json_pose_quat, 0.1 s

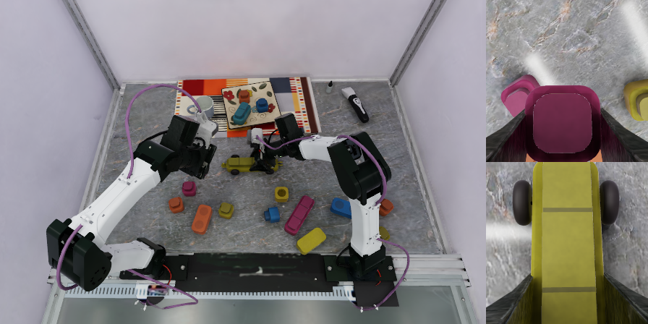R 349 11 26, -1 88 -47, 100 2 0, 42. L 262 161 164, 50 -29 -82, -49 -87 0, 42. Camera -167 8 951, 49 3 -87, 1 -100 -3
{"right": {"position": [0.349, 0.011, 0.026], "rotation": [0.366, -0.602, -0.612, -0.360], "gripper": 0.042}, "left": {"position": [0.262, 0.161, 0.164], "rotation": [0.078, 0.921, -0.243, 0.294], "gripper": 0.042}}

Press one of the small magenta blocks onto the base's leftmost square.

{"right": {"gripper": 0.024}, "left": {"position": [0.275, 0.143, 0.175], "rotation": [0.121, 0.893, -0.320, 0.294], "gripper": 0.024}}
